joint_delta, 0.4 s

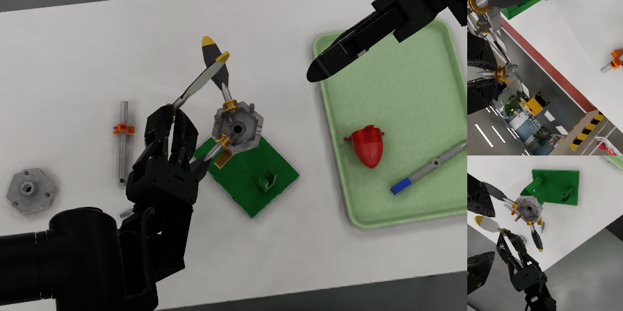R joints -103 -36 91 -69 86 -80 -45, 472 -83 353, -18 69 -70, -60 50 63, 48. L joints -81 54 -112 -135 -108 -29 -69, 485 108 216, 91 -16 -37, 37 70 61, 12. Camera 151 55 1082, 28 -3 -96, -10 -99 0

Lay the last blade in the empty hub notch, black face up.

R500500500500500500500501 L564398491509373457358488
